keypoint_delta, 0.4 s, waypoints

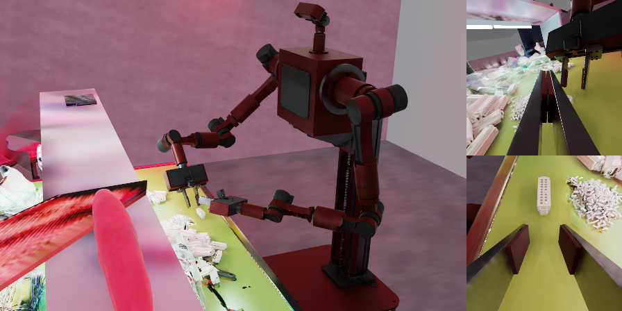R -155 853 1797, 30 76 -57, -89 0 -46, 35. L -113 803 1718, -89 0 45, 43 27 86, 1. Camera 878, 0 34 94, 100 0 0

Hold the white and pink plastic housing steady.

R503501494504500503496500498 L500508500499498497502504504
